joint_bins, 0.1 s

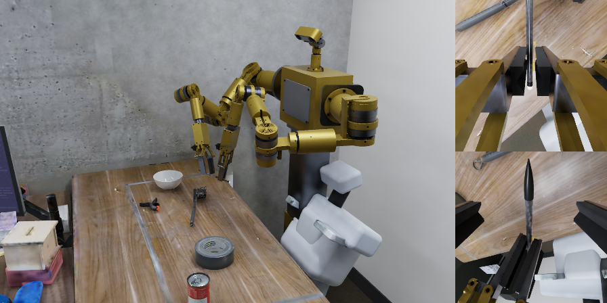R joints -39 98 89 -75 22 115 70, 437 3 159, -2 45 -89, -60 -72 -35, 91. L joints 4 93 -15 -82 -74 99 -54, 391 43 163, 15 -14 -98, -70 -72 0, 9. Camera 939 1615 883, -32 -88 -34, -94 34 0

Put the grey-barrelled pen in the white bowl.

129 128 127 130 130 127 129 255 128 128 128 128 128 128 128 0
